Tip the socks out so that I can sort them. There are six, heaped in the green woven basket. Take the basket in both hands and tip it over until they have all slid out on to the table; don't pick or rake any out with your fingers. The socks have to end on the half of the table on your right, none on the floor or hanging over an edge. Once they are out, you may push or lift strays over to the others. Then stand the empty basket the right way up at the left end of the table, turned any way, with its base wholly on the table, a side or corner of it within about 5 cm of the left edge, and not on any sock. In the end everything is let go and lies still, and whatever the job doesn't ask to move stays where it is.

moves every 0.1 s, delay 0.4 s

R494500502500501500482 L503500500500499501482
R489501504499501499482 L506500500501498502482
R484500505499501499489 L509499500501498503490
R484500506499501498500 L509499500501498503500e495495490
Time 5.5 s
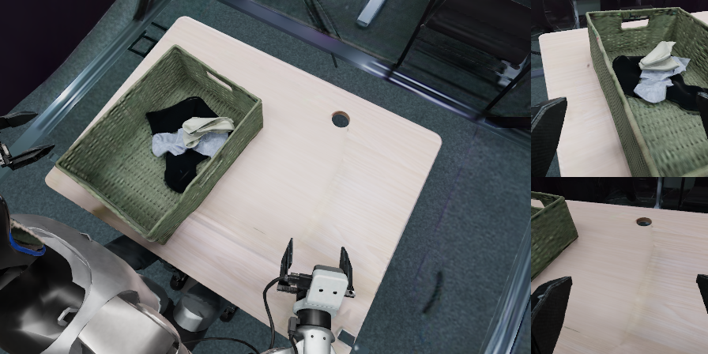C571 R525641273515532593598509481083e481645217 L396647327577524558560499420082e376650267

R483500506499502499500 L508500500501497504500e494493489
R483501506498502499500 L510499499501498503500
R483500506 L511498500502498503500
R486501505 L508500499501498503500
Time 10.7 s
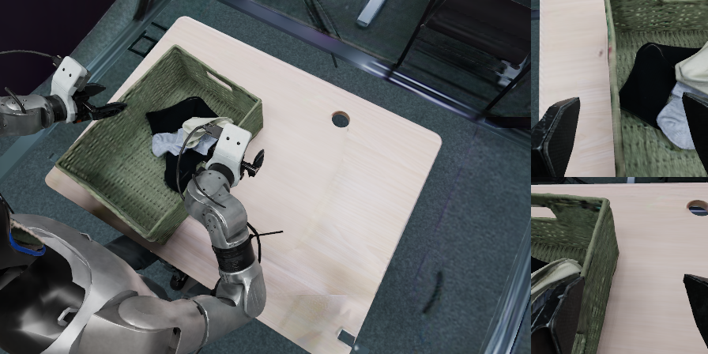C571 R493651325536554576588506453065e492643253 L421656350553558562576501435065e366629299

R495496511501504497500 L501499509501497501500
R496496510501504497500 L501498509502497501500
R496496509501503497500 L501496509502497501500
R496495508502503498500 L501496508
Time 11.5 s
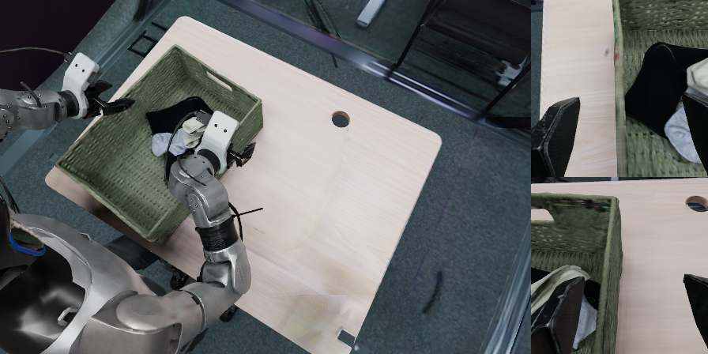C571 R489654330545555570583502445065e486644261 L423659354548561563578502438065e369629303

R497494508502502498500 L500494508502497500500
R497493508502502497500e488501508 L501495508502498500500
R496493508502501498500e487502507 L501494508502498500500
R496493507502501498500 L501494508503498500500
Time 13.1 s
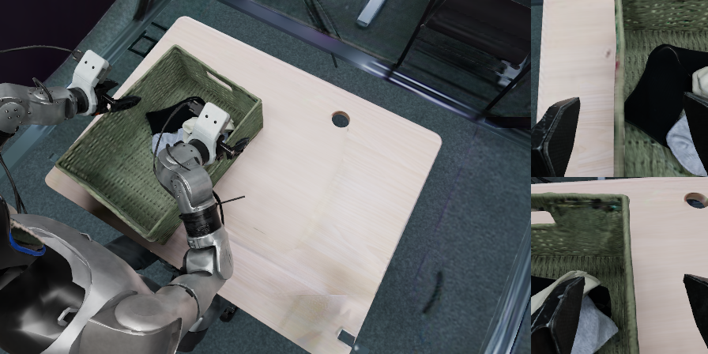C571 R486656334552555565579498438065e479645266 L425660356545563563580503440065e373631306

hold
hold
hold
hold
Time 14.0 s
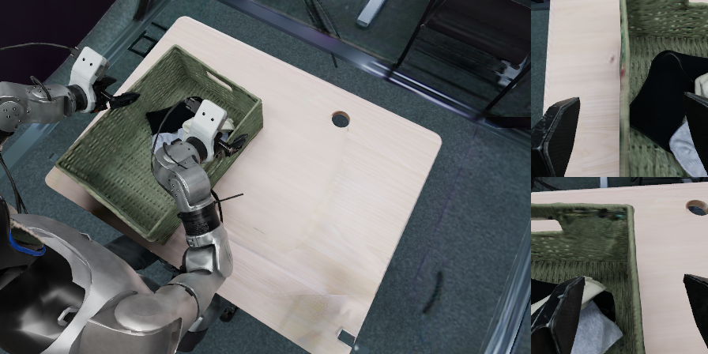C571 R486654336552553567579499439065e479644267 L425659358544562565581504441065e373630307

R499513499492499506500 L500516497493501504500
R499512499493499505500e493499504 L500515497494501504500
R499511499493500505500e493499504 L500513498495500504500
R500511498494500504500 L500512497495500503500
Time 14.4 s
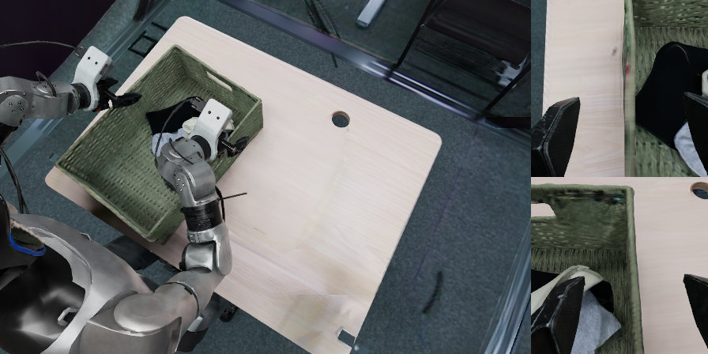C571 R486657335549561562579499439065e479644268 L425662358542567562581504441065e374630308

R503511498494500503500 L500512497495501503500
R500507499496499503500 L500510497496501503500
R498506500496499503500 L501509498496501502500
R498507499496499503500 L501508497496501502500
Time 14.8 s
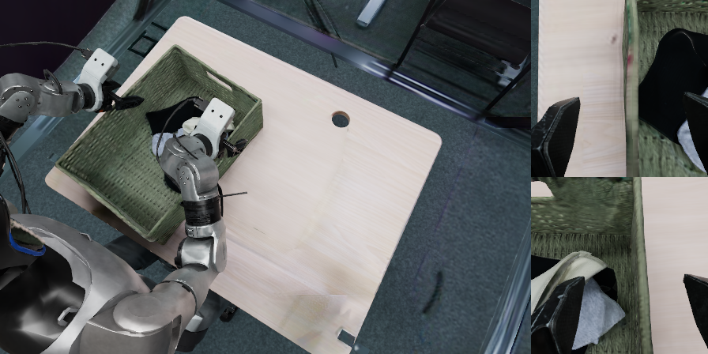C571 R486661335544569557580499440065e477643269 L424665358539572558580504441065e376630310

R498507499496499504500 L501508498496501502500
R497507499496499504500 L501509497497501502500
R497507500496499504500 L501509497497501502500
R497507500496499504500 L502509497497501502500
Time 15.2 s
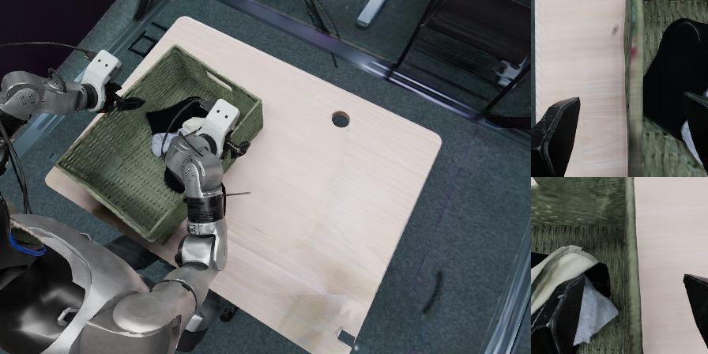C571 R487663335544572554579497439065e477643270 L424667358537575555580504441065e377630311

R497507500496499504500e495499504 L502509498496501502500
R497507500496499504500e494499504 L501509498496501502500
R500507499496499502500 L500508498496501503500
R502506499496499502500 L501508497496501503500
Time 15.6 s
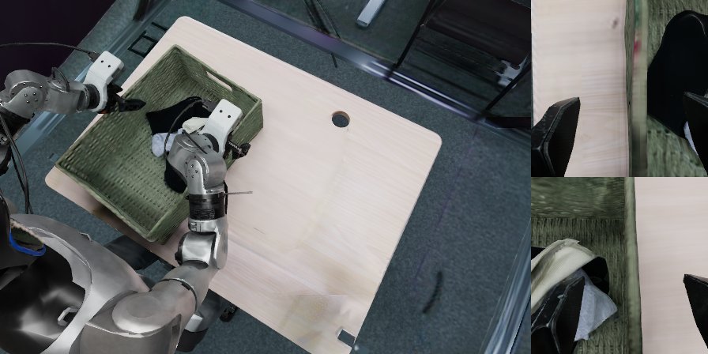C571 R487665334541576550579497439065e477642271 L424669358535577553580504441065e378630312

R500504500497499501500 L502506497497501502500
R499503499 L501505497
R499503499 L502503497
R499502499 L502503497
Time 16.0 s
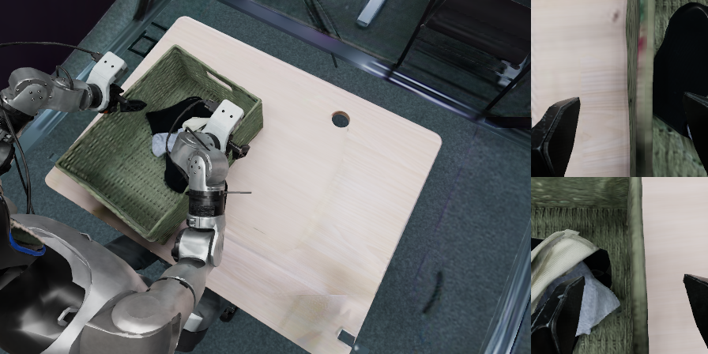C571 R486667334538580548580498440065e476641272 L423671358534580550580504440065e380630313

R498503499 L502502498
R499502499 L502502498
R499502499 L502502498
R499502499 L501502498
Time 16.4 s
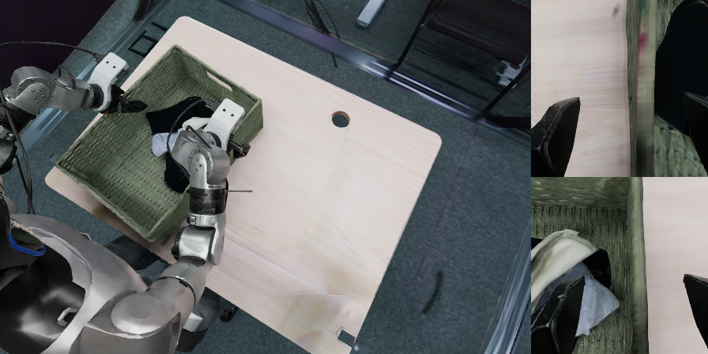C571 R486667335537580547580498440065e476641273 L423672358533581549580504440065e380630313

R499502499 L501502498
R499502499 L501501498
L501501498
L501501498
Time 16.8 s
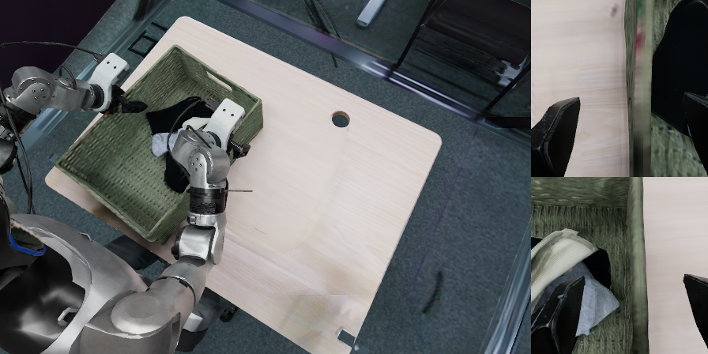C571 R486667335537580546580498440065e476641273 L423672358533581549580504440065e381630313

hold
R499501499500500501460 L500501499500500500460
R499501499500500501460 L500501499500500500460
R500501500500500500460 L500501499500500500460
R501501499500500500467 L499501500500500500469
R500501500500500500480 L499501500500500500481
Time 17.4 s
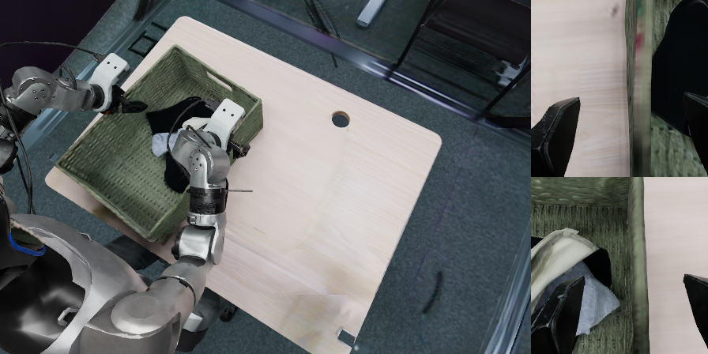C571 R486667335537581546580498440059e476641273 L423672358532581549580504440058e381630313

R499500500500500500492 L498501501500499500490
R500500500500500500492 L498501500500499500490
R500500500500500500492 L498501501500499500490
L498501501
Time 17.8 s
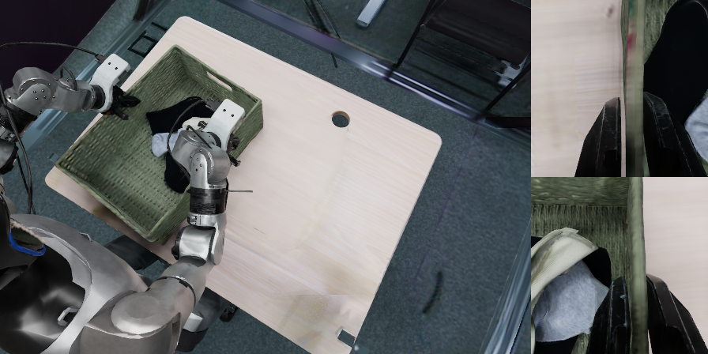C571 R486668334537581546580498440010e476641273 L424672357533581549579504439011e381630313

L498501501
L498501501
L498501501
L498501501
L498501500
L498501501
L498501501
L498501501
L498501501
L498501500
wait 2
R504496502 L502497502
R508492503501500499492 L506493504501500499490
R509488505502500499492 L509489506
R511484507503500499492 L511486506503500498490
R512480509504500499492 L511483508503499498490
R513477510505500498492 L512481509504499497490
R513475511506500499492 L511479511504499497490
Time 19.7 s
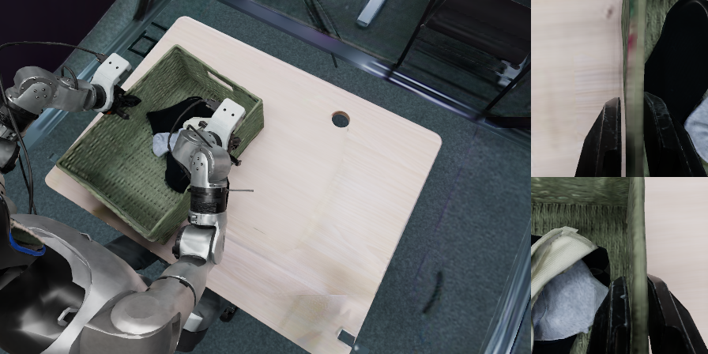C571 R487667334537581546580497440009e476640273 L425672357533581548579504439011e382630314

R512476512506500499492 L511479511504499497490
R509479510505500499492 L508483509504499498490
R509480509505500499492 L508484508504499498490e501491505
R511479509506500498492 L510483508504499497490e502491505
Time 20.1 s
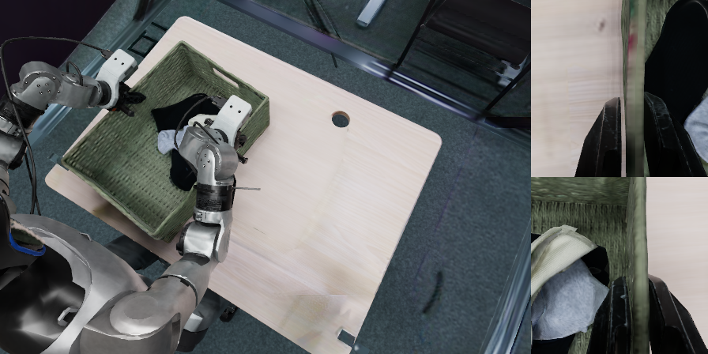C571 R491665335538580546580496440009e479639274 L429669358534580549579504439011e385630315

R514476510507500498492 L514481508505500496490
R514475510507500498492 L513481509505499496490
R515475509506500498492e504491506 L514481508505499497490
R515475509506500498492e504491506 L514480508505499497490
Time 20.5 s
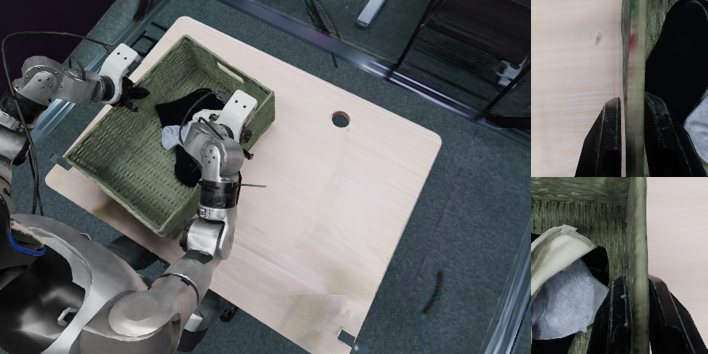C571 R494662336539579547580496440009e480637275 L432666360535579550579504439011e387629317

R515475509507500498492 L513480509505499497490
R514475510507500497492 L513480509505499496490
R511477509506500498492 L510483508504499497490
R511477508507500497492 L509483507505499496490
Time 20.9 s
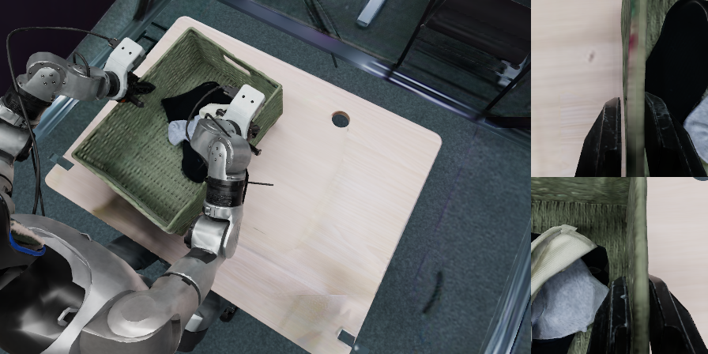C571 R498658337540577549580496440009e483635275 L436663361537577553579504439011e389628318

R512476507507500497492 L511483507505499496490
R515473508509500496492 L515480507507500495490
R516472508509501496492 L515479508507499495490
R515471508509500495492 L515478508507499495490
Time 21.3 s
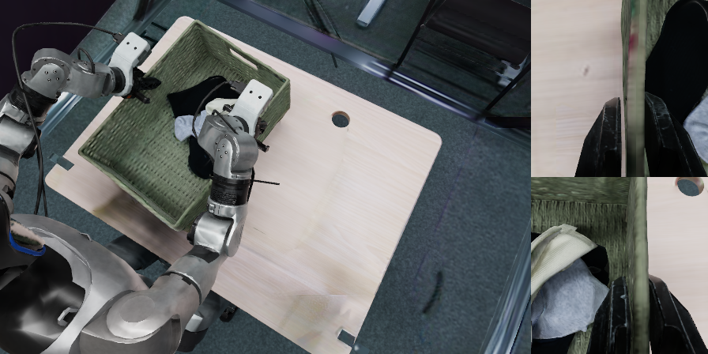C571 R502655338541576551580496440009e484633276 L440660362538575554579504439011e392627320

R516470508509500495492 L515478507507499495490
R516470508509500495492 L516478508507499495490
R515470508509500495492 L515478508507499495490
R511474508508500496492 L511481508506499496490
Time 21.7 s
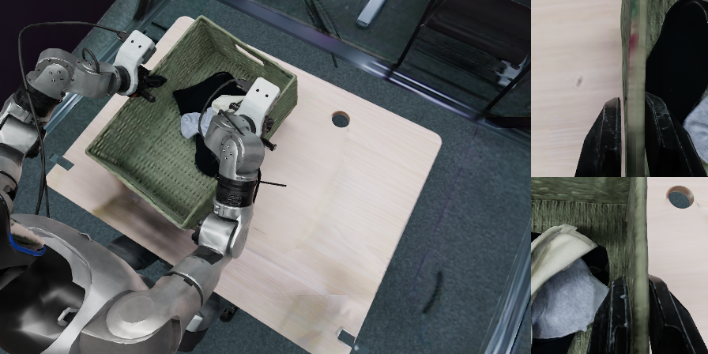C571 R505652338543573553580496440009e486632275 L444658362540572557579504439011e394628320

R511473507509500496492 L511481507507499495490
R512472507509500495492 L512479506508499495490
R515469507510500494492 L515477506509499494490
R515470507510500494492 L514477506509499494490
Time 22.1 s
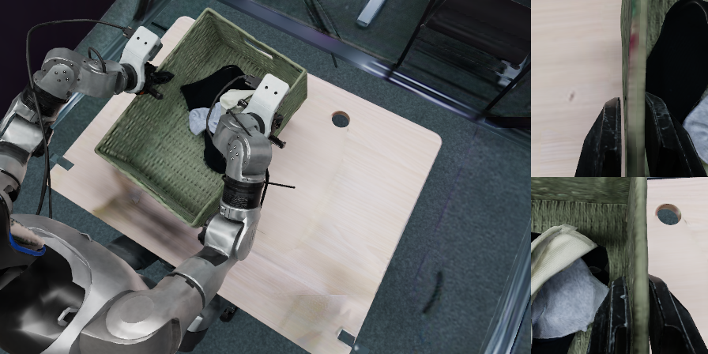C571 R510648339545569556580496440009e489631275 L449655363542568559579503439011e397628321

R515469506511500494492 L515476506509499494490
R515468506511500495492 L516476506509499494490
R515469505511500495492 L516476506509499495490
R515470505511500495492 L515477506509499495490
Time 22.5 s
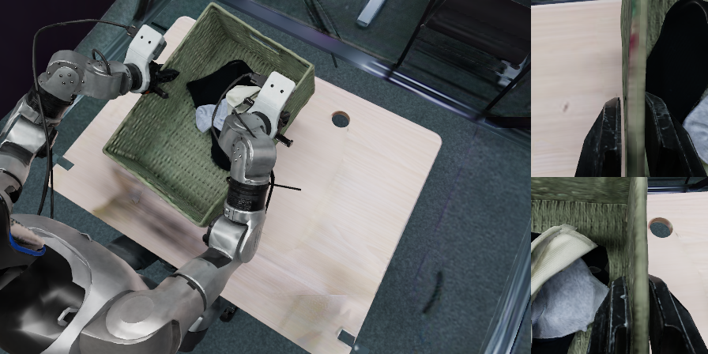C571 R514645339548565559580496440009e491630274 L453653363545564562580503440011e398628321

R515469505511499495492 L514476505510499494490
R514468505511499494492 L514475504510499494490
R514468504512499494492 L514474504510498494490
R514469504512499495492 L514476503510498494490
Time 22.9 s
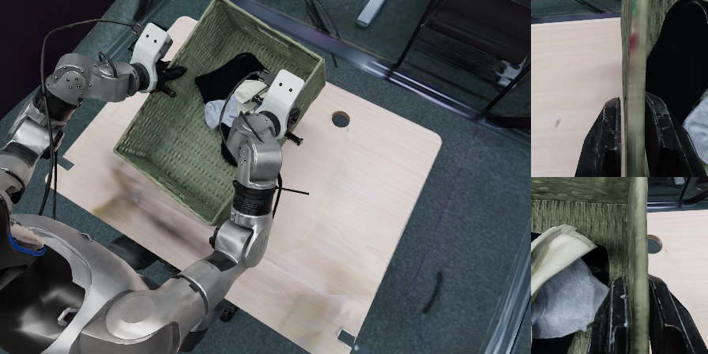C571 R518641339550560562580496440009e494629272 L458650364547559566580503440011e401629320

R514468504512499494492 L514475504510498494490
R513467504512499494492 L514474504510498494490
R514467503512499494492 L514474503510499494490
R510471504510499495492 L510477504508499494490
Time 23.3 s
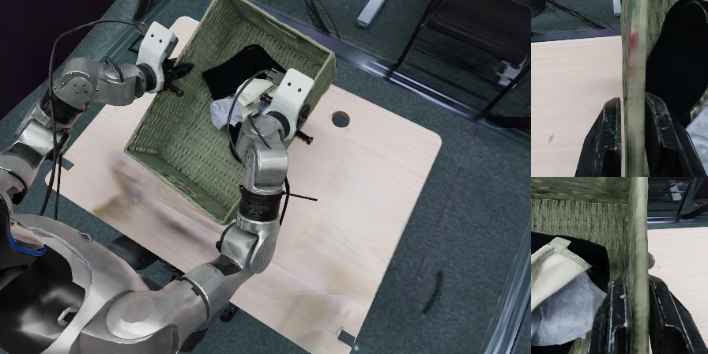C571 R523637339552553567580497440010e497629270 L462648364549552570580504441011e403630320

R510470503511499495492 L510476503509498494490
R512470501512499495492 L511475501510498494490
R514467500513498494492 L513473500511498493490
R514465501513498494492 L514471500512498493490
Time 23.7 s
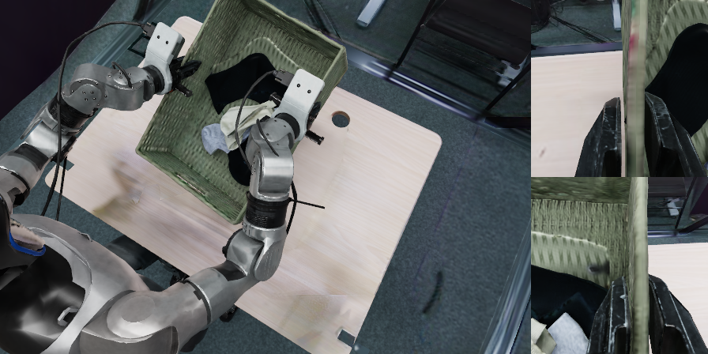C571 R527634338554547570580497440010e499628267 L467645364550546573581504442011e406631320

R514465501513498494492 L513472500511498493490
R514466500513498494492 L513472500512498493490
R510469501512499495492 L510474501510498494490
R510468499512499495492 L510473500511498494490
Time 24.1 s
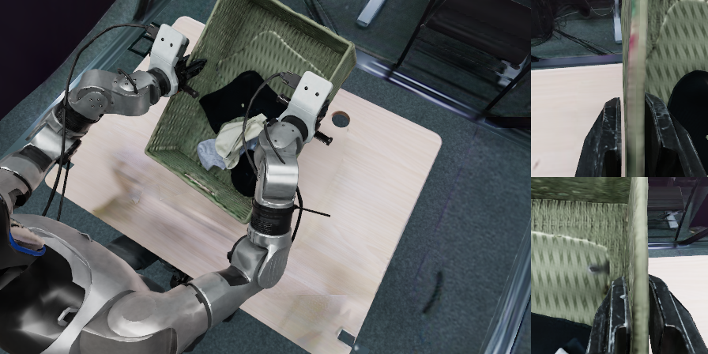C571 R530631337554540574581498441010e501628264 L471642363551539576582505443011e408632319

R512467498513499494492 L511473497511498494490
R513465496514498493492 L513470495512497493490
R514463496515498493492 L513469495513497493490
R514461495515498493492 L513469495513498492490
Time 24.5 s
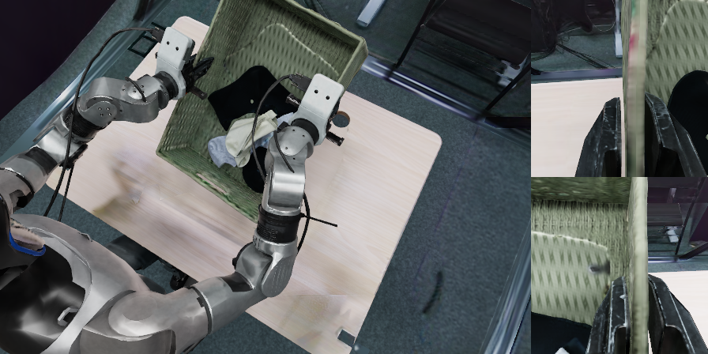C571 R534628337554533577582500442010e502628262 L475640362551532580583506444011e411633318

R512463496514498494492 L511469496513498492490
R511465495514498494492 L511470495513498493490
R512466493515498494492 L511471493513498493490
R512466491515498493492 L512471491513498493490
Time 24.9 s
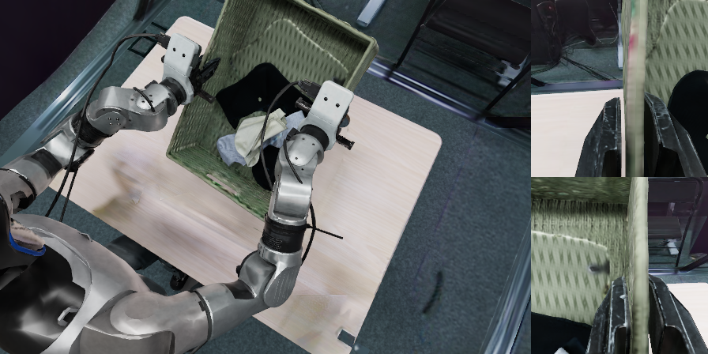C571 R538625335554525580583501444010e504629258 L479637360551524583584508446011e413634317

R512465491515498493492 L511470491513498492490
R512463491515498493492 L511470491513498492490
R510464492514498493492 L510471492513498492490
R510466489514499493492 L510472491512498493490
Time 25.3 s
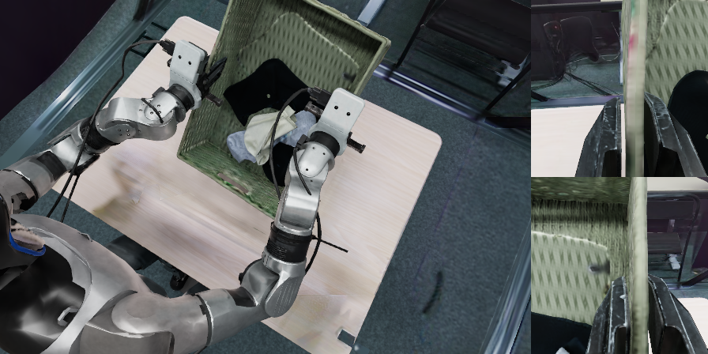C571 R542622333554516583583503445010e504629255 L482634358550515585585509448011e416635316

R510467487514499493492 L510472490513499493490
R510466485514499493492 L510473488513499493490
R510465486515499492492 L510472488513499492490
R510466485514499492492 L509472487513499492490
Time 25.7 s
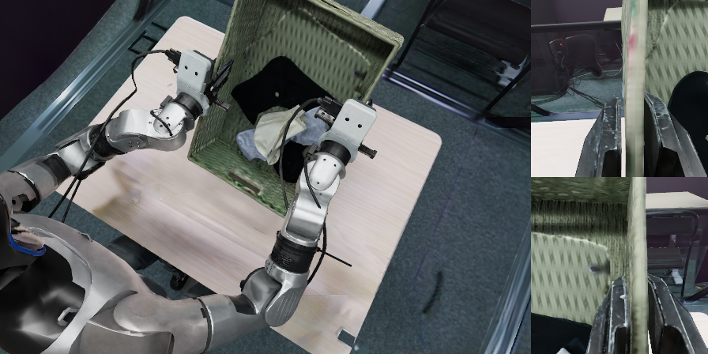C571 R546619330553507584584506446010e505631252 L486632356549505587586510450011e419636314

R510466485514499492492 L509472487513499492490
R507469489512499493492 L506474491511499493490
R507469487512500493492 L506475491510500494490
R507470484512500492492 L507475489510500493490
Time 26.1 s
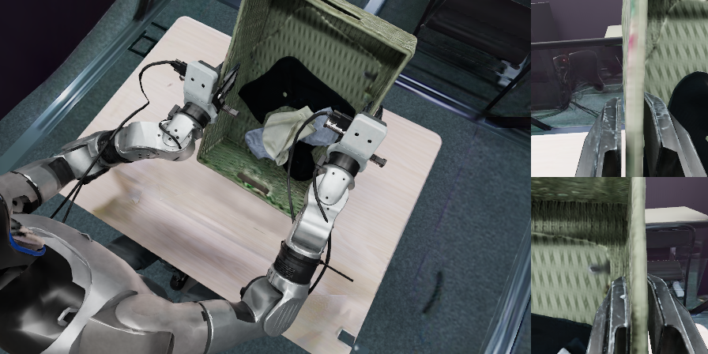C571 R549617326553498585585508447009e504632249 L490629352549496587587512452011e422637313

R508469481513500492492 L508475487511500493490e510500494
R507469481513500491492 L508475486512500493490
R506469481513500491492 L506475487512499492490
R506469481513500491492 L507476487512500492490
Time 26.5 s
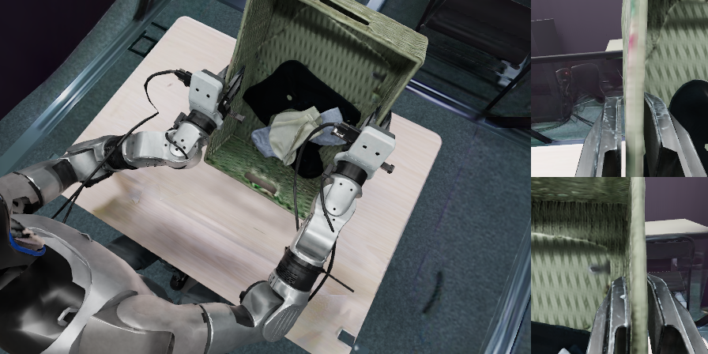C571 R551616322552491585585510448009e504633247 L492627350548488587587513453011e424637311

R506470481512500492492 L506477486511500493490
R503473486510500493492 L503479491509499494490
R503473485510501493492 L503479490509500494490
R504473483510501492492 L504478489510500493490
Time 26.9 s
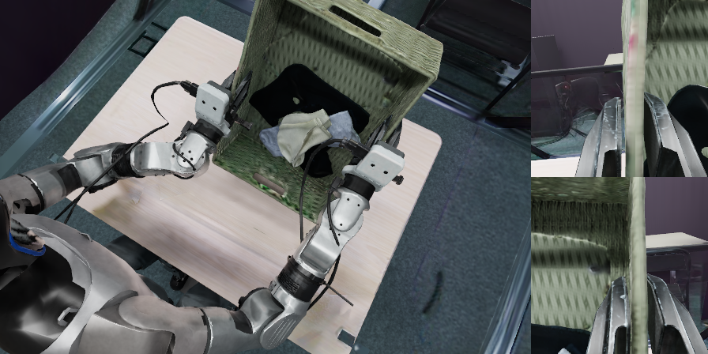C571 R554614317553482583585512449009e503635244 L496625346549480585587514453011e426638309

R504473480511501492492 L505477486511500493490
R505472478512501492492 L505477486511500493490
R504472478512501492492 L505477486511501493490
R504473478511501492492 L505477486511501493490
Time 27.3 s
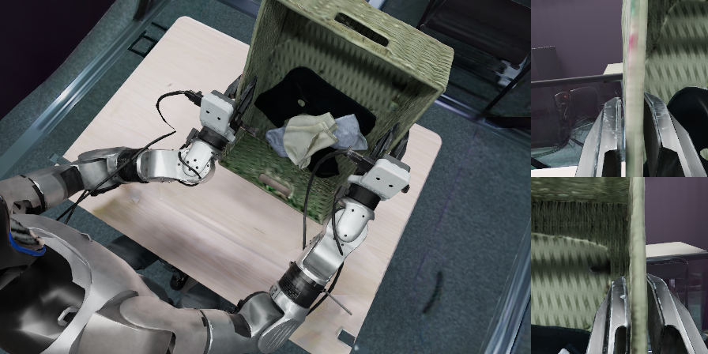C571 R556613313553476582585513449010e503636243 L498624343549474583587514454011e428638307

R504472478511502492492 L505478485510501493490
R504473478511502492492e498502501 L504478485510500493490
R503474478511502492492 L504479486510501493490
R502475476511502491492 L503480486510501493490
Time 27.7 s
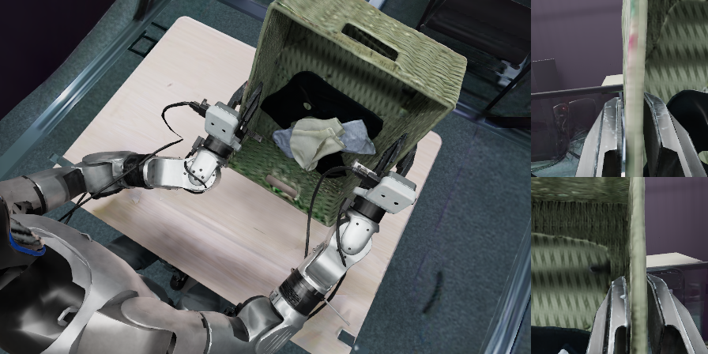C571 R558612308553469579585514448010e502637241 L501622339549467581587515453011e430638306

R501475476510502491492 L503480485510502493490
R501476476510503491492 L503480485510502493490
R501475475511503491492 L503479485510502493490
R501477475511503492492 L503480484510502493490
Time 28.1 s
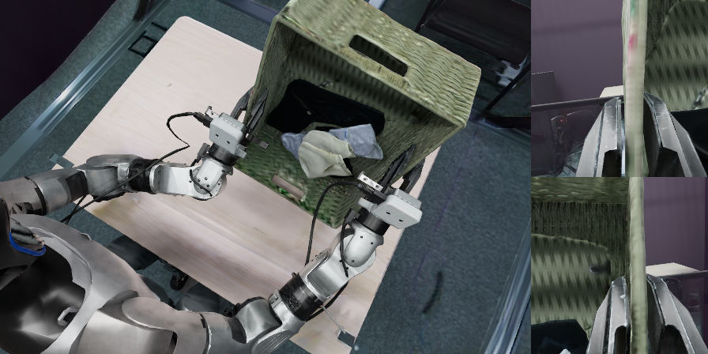C571 R560611302554463576584516448010e500638240 L503620335549460578587516453011e432638304

R501476474511503491492 L503481484510501493490
R501476475510503491492 L503481484509501493490
R499478475510504492492 L501482485509502493490
R497481475510504492492 L500484486509502493490
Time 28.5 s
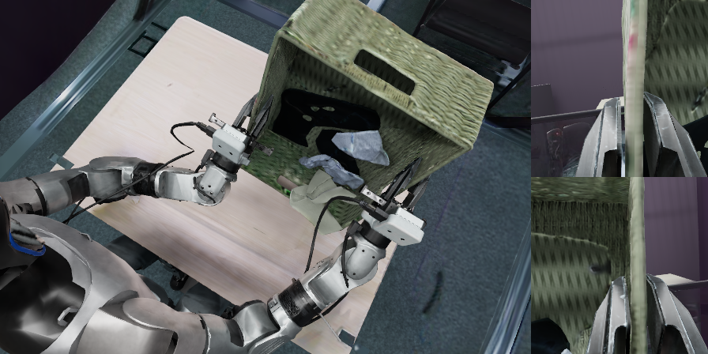C571 R561610297554456572583516447010e499640239 L505619332550454573586516452011e433637303

R496481475511504491492 L499484485510503493490
R496481475511504491492 L499484485510502493490
R496482475510504492492 L499484485509502493490
R496482474510504492492 L500485485509503493490
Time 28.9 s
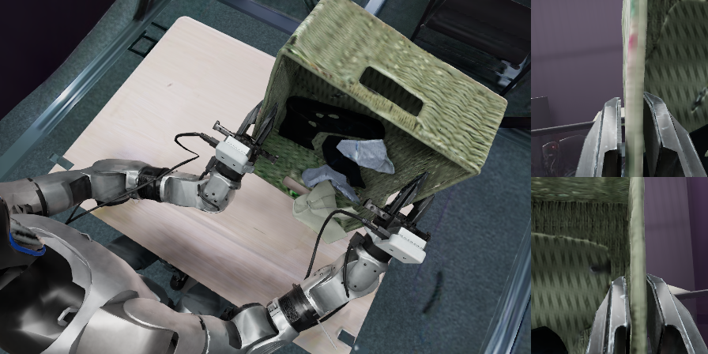C571 R562609291555450567582518446010e498641238 L507617328550448569585517451011e435637301

R495482475510504492492 L499485486509503493490
R495483479509503492492 L498485488508502494490
R494484479508504492492 L497487489507502494490
R493486479508504492492 L496488488508502494490
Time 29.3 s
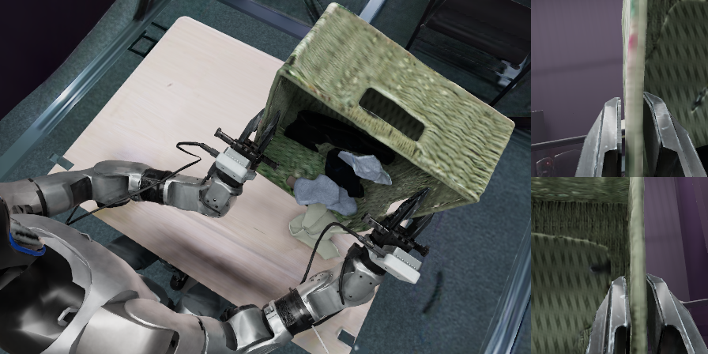C571 R561610285555444562581519445010e496643237 L508616324551441563584518449011e435637301

R491487477509505492492 L495489488508503494490
R490488477509505492492 L494489487508503493490
R489488477509505491492 L494490487508503493490
R489488477508505491492 L493491488507503493490
